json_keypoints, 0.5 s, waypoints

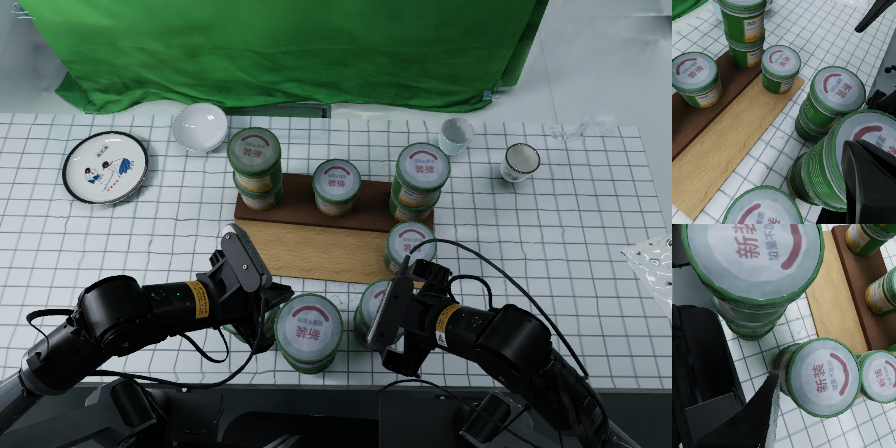R 148 -118 287, 32 42 -85, 93 -30 20, 97. L 156 38 324, 29 -66 -69, -84 -52 14, 0. Camera 12 -29 938, 38 0 -93, 4 -100 2
{"right": {"points": [109.9, -168.5, 388.6, 93.6, -100.3, 274.9, 202.9, -135.8, 298.6]}, "left": {"points": [120.8, 117.6, 406.4, 147.6, 33.0, 325.0, 164.4, 43.4, 322.1]}}

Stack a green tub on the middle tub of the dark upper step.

{"right": {"points": [80.4, -140.8, 397.6, 59.5, -55.2, 296.8, 169.0, -100.3, 305.7]}, "left": {"points": [80.4, 142.7, 397.6, 107.3, 60.9, 313.6, 125.5, 69.3, 313.5]}}
